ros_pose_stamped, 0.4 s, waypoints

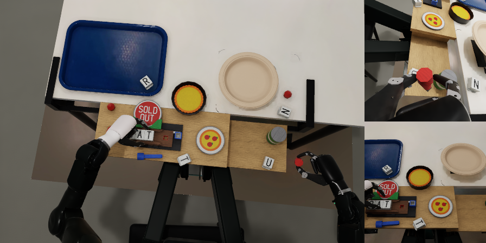R 371 -328 119, 18 71 -68, 96 2 27, 24, tips 0 100 182, 1 140 180, -8 100 123, -30 101 120, -51 110 120. L 414 212 88, -12 -71 -69, 99 -12 -5, 48, tips 13 98 187, 12 162 185, 14 106 127, 37 110 123, 59 116 121. Camera 226 54 1233, 22 2 -98, 9 -100 0
right_pose: {position: {x: 0.3708, y: -0.3281, z: 0.1187}, orientation: {x: -0.606, y: -0.689, z: -0.354, w: 0.183}}
right_gripper: {position: 0.0243}
right_thumb: {thumb_x: -0.0001, thumb_y: 0.1000, thumb_z: 0.1823}
right_index: {index_x: 0.0010, index_y: 0.1402, index_z: 0.1796}
right_middle: {middle_x: -0.0079, middle_y: 0.1003, middle_z: 0.1234}
right_ring: {ring_x: -0.0297, ring_y: 0.1009, ring_z: 0.1200}
right_little: {little_x: -0.0513, little_y: 0.1100, little_z: 0.1200}
left_pose: {position: {x: 0.4136, y: 0.2119, z: 0.0879}, orientation: {x: 0.681, y: 0.618, z: -0.309, w: 0.243}}
left_gripper: {position: 0.0484}
left_thumb: {thumb_x: 0.0127, thumb_y: 0.0980, thumb_z: 0.1866}
left_index: {index_x: 0.0121, index_y: 0.1616, index_z: 0.1852}
left_middle: {middle_x: 0.0144, middle_y: 0.1057, middle_z: 0.1271}
left_ring: {ring_x: 0.0368, ring_y: 0.1102, ring_z: 0.1230}
left_little: {little_x: 0.0589, little_y: 0.1160, little_z: 0.1207}

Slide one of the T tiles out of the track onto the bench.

right_pose: {position: {x: 0.3706, y: -0.3280, z: 0.1187}, orientation: {x: -0.606, y: -0.689, z: -0.353, w: 0.184}}
right_gripper: {position: 0.0094}
right_thumb: {thumb_x: -0.0001, thumb_y: 0.0994, thumb_z: 0.1825}
right_index: {index_x: 0.0010, index_y: 0.1407, index_z: 0.1798}
left_pose: {position: {x: 0.4234, y: 0.2043, z: 0.0713}, orientation: {x: 0.687, y: 0.680, z: -0.182, w: 0.181}}
left_gripper: {position: 0.0480}
left_thumb: {thumb_x: 0.0127, thumb_y: 0.0979, thumb_z: 0.1866}
